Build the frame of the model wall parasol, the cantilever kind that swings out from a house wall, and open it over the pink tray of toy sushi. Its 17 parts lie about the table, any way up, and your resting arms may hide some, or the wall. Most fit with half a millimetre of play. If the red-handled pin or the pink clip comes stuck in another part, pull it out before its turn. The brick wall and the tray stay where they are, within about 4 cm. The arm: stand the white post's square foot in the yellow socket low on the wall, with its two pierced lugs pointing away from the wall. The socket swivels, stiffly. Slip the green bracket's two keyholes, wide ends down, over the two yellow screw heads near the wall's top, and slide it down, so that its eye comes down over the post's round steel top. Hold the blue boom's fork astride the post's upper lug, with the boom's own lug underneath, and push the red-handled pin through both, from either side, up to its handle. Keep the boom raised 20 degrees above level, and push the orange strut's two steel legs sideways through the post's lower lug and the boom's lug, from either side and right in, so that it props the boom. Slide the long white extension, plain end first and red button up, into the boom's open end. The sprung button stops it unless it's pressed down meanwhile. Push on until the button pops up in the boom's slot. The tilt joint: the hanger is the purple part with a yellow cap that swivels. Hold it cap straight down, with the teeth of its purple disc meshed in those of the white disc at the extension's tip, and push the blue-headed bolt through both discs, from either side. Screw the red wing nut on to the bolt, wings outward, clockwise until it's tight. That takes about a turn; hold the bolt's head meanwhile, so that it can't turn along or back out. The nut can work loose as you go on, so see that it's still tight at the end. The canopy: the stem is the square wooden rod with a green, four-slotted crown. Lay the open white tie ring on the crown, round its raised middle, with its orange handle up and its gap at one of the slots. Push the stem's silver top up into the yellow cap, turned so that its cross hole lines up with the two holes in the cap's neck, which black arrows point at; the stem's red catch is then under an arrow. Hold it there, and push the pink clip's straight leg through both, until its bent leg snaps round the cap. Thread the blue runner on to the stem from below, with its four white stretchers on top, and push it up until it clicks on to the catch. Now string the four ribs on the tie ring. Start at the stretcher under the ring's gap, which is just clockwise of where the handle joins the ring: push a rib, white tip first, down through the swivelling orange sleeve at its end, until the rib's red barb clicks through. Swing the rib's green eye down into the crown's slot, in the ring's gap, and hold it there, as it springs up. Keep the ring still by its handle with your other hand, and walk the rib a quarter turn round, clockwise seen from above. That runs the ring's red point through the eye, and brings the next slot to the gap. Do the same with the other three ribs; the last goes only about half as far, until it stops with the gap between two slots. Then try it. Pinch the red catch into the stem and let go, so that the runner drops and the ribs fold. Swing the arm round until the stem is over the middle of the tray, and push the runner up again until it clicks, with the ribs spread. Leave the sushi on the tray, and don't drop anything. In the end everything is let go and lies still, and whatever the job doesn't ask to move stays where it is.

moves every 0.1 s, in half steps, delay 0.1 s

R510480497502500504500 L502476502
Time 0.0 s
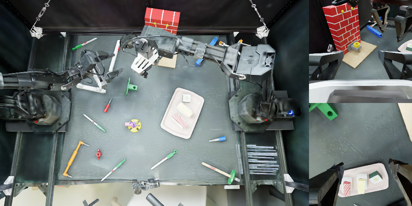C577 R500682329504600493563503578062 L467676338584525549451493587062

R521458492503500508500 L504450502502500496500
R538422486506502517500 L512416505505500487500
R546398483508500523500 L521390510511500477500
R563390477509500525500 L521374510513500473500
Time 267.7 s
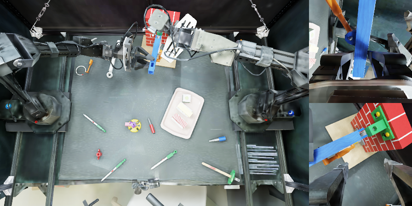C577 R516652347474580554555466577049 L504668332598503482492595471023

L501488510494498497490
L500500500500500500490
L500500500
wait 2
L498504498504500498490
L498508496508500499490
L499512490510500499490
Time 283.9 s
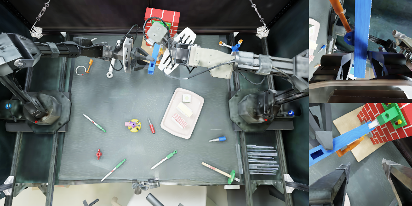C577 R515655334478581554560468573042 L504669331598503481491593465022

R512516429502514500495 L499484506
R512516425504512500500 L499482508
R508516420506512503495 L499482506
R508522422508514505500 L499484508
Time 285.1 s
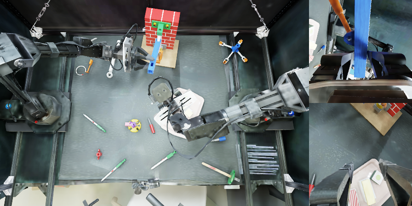C577 R515670296480569569581472552034 L504668331598502481491593465022

R486556446515504514500 L501484506
R486556446513502513500 L502486504
R485556448511500513500 L500486504
R487560448510498515500 L499488506
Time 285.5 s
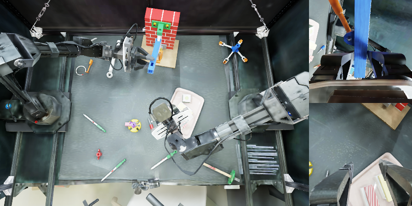C577 R512679286475563573584477549034 L504668331598502481491593465022

R489560449510498515500 L499488506
R491562449510498515500 L499488506
R493562449508496517500 L500488504
R493560451508496517500 L500486504
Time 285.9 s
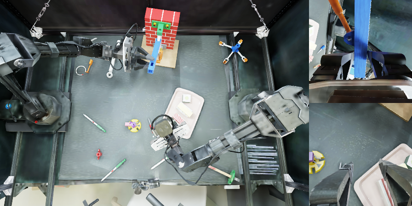C577 R510690277468557576586484548034 L504668331598502482491593465022

R495558453506494515500 L500488502
R496554461506496515500 L500490500
R495546467505496513500 L502494498
R497540474503496510500 L502494498
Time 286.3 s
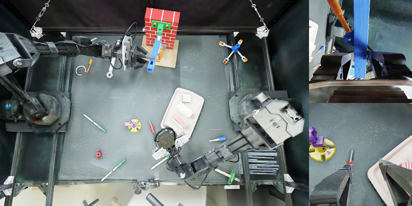C577 R509700270462552576586491550034 L503667332598502482492594465022

R496520483503496506500 L502494498
R493514491501498506500 L502496498
R488514497 L502496498
R488516499499500506500 L502496498
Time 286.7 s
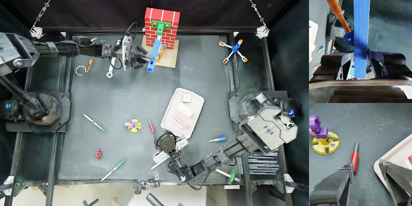C577 R508705268459550576586494551034 L503667332598502482492594465022

R488514501 L502494496
R490510501 L502494496
R490512501500500504500 L502496496
R488512503 L502496496
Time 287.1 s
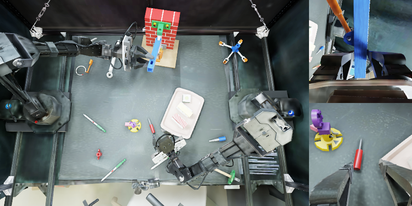C577 R507708267457550575586495552034 L503667332598502482492594466022

R489506505498502504500 L502496496
R493502505
R497498506 L500498496
R497496506
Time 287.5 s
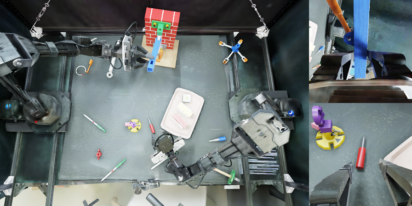C577 R506709267457551575586497552034 L503667332598501482492594466022

R497496506 L502496496
R497496506 L500498496
R498494504 L502498496
R497496506 L500498496
R497496506
R497496506 L500498496
R497496506
R497496506 L500498496
R499496506
R497496506
R498496504 L500498496
R497496506
R497496506 L502500496
R499496506 L502498496
R498496504
R500496502
R500496502
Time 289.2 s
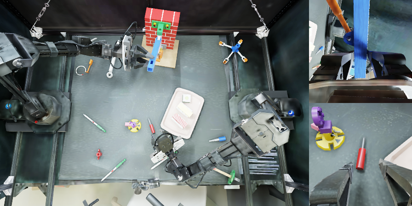C577 R505709267457551575586497551034 L503666333598501483493594466022

R500496502
R500496502
R500496502
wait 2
R498502504502506502500
R493506509502512502500
R493510509500514502500
R493510509500514502500
R495510510500514502500
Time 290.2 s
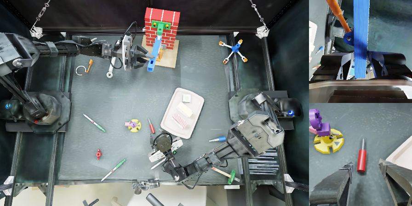C577 R504710268462550578589498545034 L503666333598501483493594466022

R493510507500514500500
R493512507500514500500
R493512507500514500500
R493512507500514500500 L500500496
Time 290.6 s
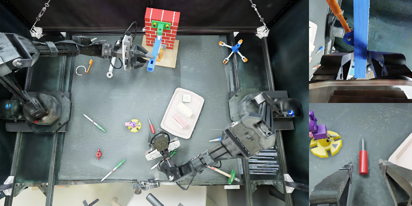C577 R503713270468550580592499538034 L503666333598501483493594466022

R495512506500508500500 L500500496
R496512504 L500500496
R498512502
R496512502
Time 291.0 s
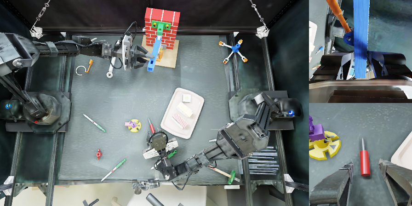C577 R502715270471550582594498535034 L503666333598501483493594466022

R496514504
R498514502
R498514502
R498512502
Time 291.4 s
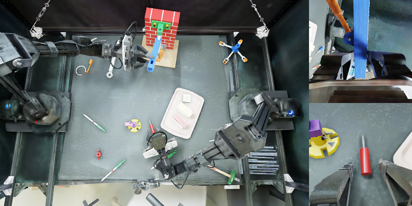C577 R502718271471550582594498535034 L503666333598501483493594466022

R498510502
R498508502
R500506502
R502506502498500500466
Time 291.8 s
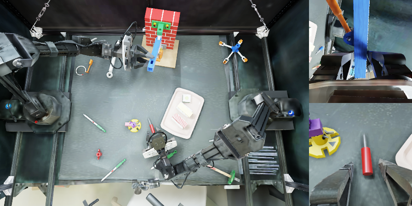C577 R501718271470549582594499535034 L503666333598501483493594466022

R500500500500500500466
R500500500500500500479
R502500500500500500486
R502502500500500500486
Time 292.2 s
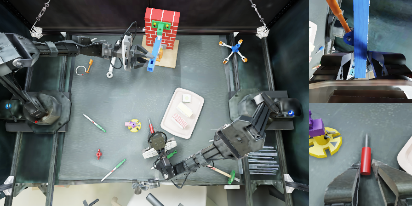C577 R501718271469549581594500535014 L503666333598501483493594466022

R502502500500500500486
R502478500
R502454500
R497422514498498500490
R489398527496494502490
R485410551496490502490
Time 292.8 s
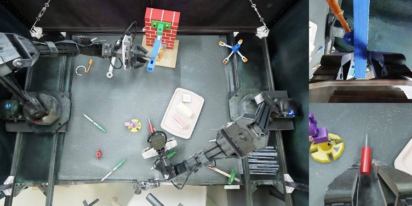C577 R500709272468550581593500537014 L503666333598501483493594466022

R479426564496486502490
R478442572496484502490
R487458551498488502490
R492462551498488502490
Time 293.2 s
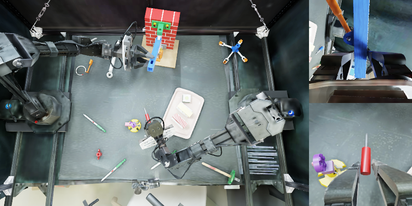C577 R496700283463552577591501542014 L503666333598501483493594466022

R494460558498482500490
R493452570496480502490
R494462556498486502490
R504466557500486500490
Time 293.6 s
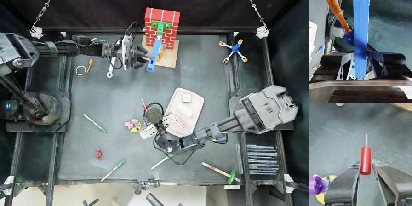C577 R495695294456554572587503550014 L503666333598501483493594466022

R510466557500478498490
R513460570500476498490
R510470555500484500490
R521474550500482498490
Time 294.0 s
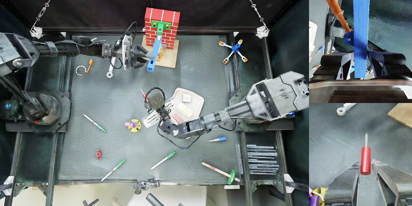C577 R496690304450555567581502559014 L503666333598501483493594466022

R531476550500476496490
R539472565500472496490
R531480552500482498490
R539490546501480494490
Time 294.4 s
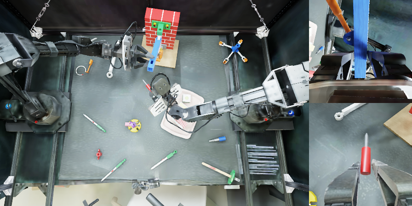C577 R501687314443556560573501568014 L503666333598501483493594466022

R550496540501474490490
R559496549501470490490
R567502551501472490490
R572512546499470488490
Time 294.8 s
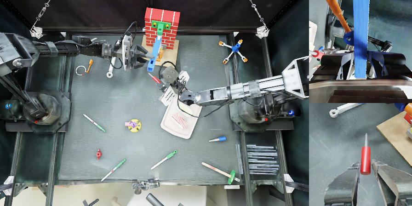C577 R510686322437559550561497579014 L503666333598501483493594466022

R571516536499470488490
R571518536499470488490
R573522534499468488490
R564520527497472490490
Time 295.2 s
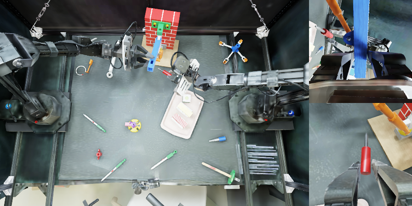C577 R522688329433564538545493589014 L503666333598501483493594466022

R552512540498474496490
R539502550500472500490
R530502543500480502490
R521490547503486508490
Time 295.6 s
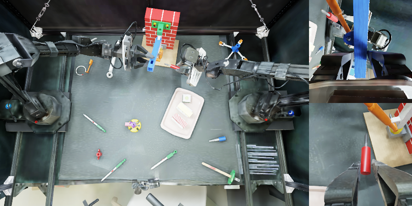C577 R529688339429564529531491595014 L503666333598501483493594466022

R511480549507486513490
R510474561506488515490
R505472565508492515490
R500472554508492515490
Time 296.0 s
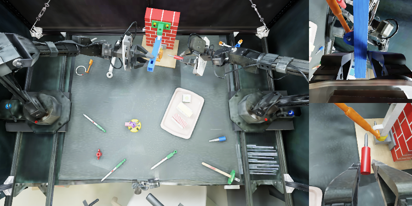C577 R532684349423557527524487596014 L503666333598501483493594466022

R497476544508494515490
R496480534505496513490
R497486526503498508490
R490492517501498506490
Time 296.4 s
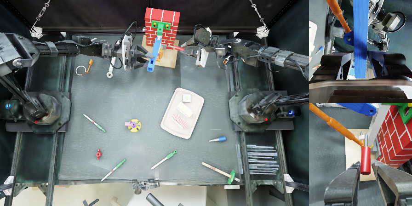C577 R532680355419551527521483596014 L503666333598501483493594466022

R481494512
R477498510
R477498508
R477498504500500504490
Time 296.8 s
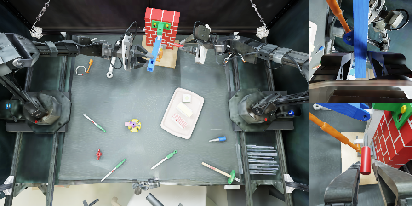C577 R530680357418550528521482596014 L503666333598501483493594466022

R475498503
R478498502
R484498500
R488498499
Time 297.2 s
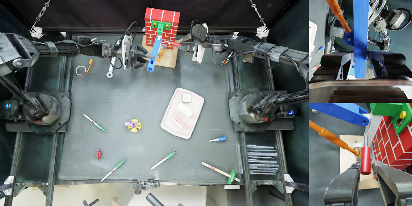C577 R528679358418550528522481596014 L503666333598501483493594466022

R492502497
R490498497
R492500497
R492502497
R492500497
R492500497
R490500497
R492500497
R492502495
R492502495
R492500497
R492500497
R492500497
R492500497
R492500497
R492502495
R492500495
R494500497
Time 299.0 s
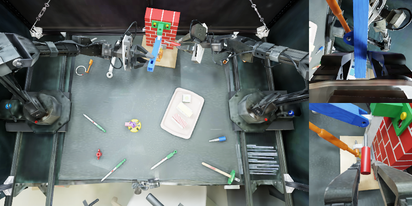C577 R528679358418549528522482596014 L503666333598501483493594466021

hold
R496498498
R496498498
R496498500
hold
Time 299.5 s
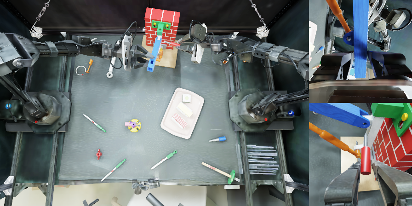C577 R527679358417549528522482596014 L503666333598501483493594466021

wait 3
R494498497500498502490 L501502494
R488496495500496502490 L499506492
R485496494500494500490 L499508490498502500490
R487498495 L499508488
R494498497 L499508486
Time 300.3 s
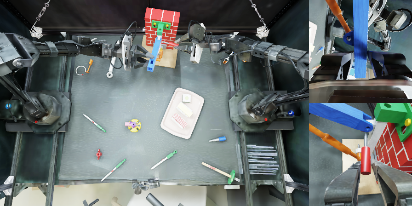C577 R525679357416549525519482597014 L503666333598501483493594466021

L499506488
R502500500 L499506492
R504502500 L498504496498500502490
L498504496
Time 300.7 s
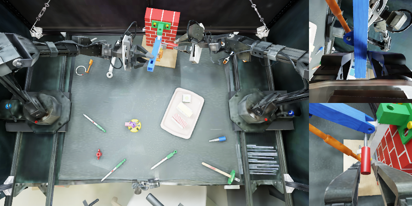C577 R525679357416549525518482597014 L503666333599501483493594466021

L498506496
L499504494
R502502502 L498506496
R504504502 L498504496
R504502502 L498504496
R504502502 L498506496
R504502502 L498504496
R504502502 L498504496
L499506494
R504502502 L498506496
L498504496
L498506496
L498504496
L500506496
L499506494
L498504496
L499504494
L499506494
R502498502500502498490 L498506496
R503490506502502498490 L498504496
R505484509506500499490 L498504496
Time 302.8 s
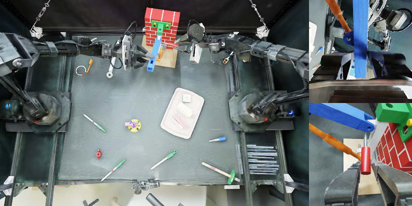C577 R525679357417550525519483597013 L503666333599501483493594466021

R505480511508500499490 L499506494
R504476515508500501490 L498506498
R501474514508500501490 L498504496
R499476510508498503490 L498504496
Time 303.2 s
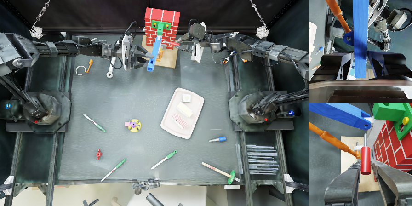C577 R527678359418551527520481596013 L503666333599501483493594466021

R497478508506498503490 L498502498
R494488503 L498504496
R490492499502496502490 L498506496
R488494497 L499504494
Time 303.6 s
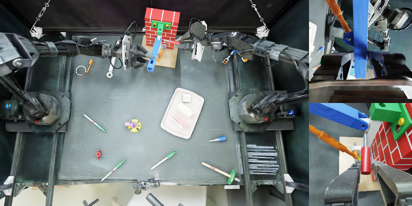C577 R527678359418550527520480596013 L503666333599501483493594466021

R490496497 L499506494
R492494501 L498504496
R492494499 L499504494
R492496499 L499504494
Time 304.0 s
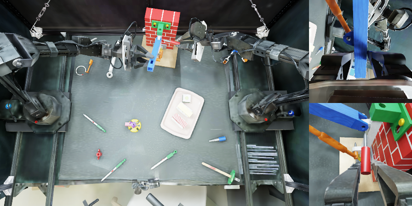C577 R527678359418550527520481596013 L503666333599501483493594466021

R492494499504494500490 L498504496
R492496499 L499506494
R492494501 L498504496
R494494501
R494494501
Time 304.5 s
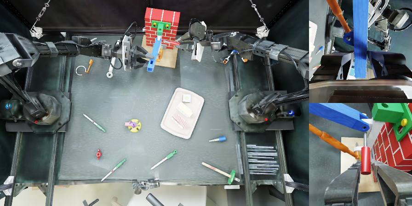C577 R527678358417550525518481596013 L503667332598501483493594465021

R494492503
R494492503
R494494501
R494494501
R494492503
R494492503
R494492503
R494492503
R494492503
R494494503
R494494503
R494492503
R494492501
R494492503
R494492503
R494492503
R488492501
R482492502502496504490
R480494500502496504490
R484492500
R488490501
